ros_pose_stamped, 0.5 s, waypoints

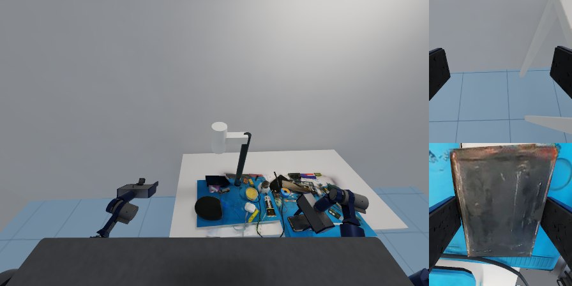R 368 -469 39, 1 0 -100, -99 -17 -1, 69. L 560 389 96, 72 1 -69, 0 -100 -2, 86. Base. Camera 114 -2 844, 73 0 -68, 0 -100 0
right_pose: {position: {x: 0.3677, y: -0.4694, z: 0.0389}, orientation: {x: -0.765, y: 0.644, z: -0.003, w: 0.001}}
right_gripper: {position: 0.0686}
left_pose: {position: {x: 0.5599, y: 0.3888, z: 0.0962}, orientation: {x: -0.919, y: 0.002, z: -0.393, w: 0.008}}
left_gripper: {position: 0.0860}
base: {forward: 0.0000, left: 0.0000, turn_left: 0.000}

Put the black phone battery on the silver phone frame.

right_pose: {position: {x: 0.3666, y: -0.4683, z: 0.0225}, orientation: {x: -0.742, y: 0.670, z: -0.002, w: 0.001}}
right_gripper: {position: 0.0803}
left_pose: {position: {x: 0.5602, y: 0.3886, z: 0.0965}, orientation: {x: -0.919, y: 0.002, z: -0.394, w: 0.008}}
base: {forward: -0.0003, left: -0.0001, turn_left: 0.000}
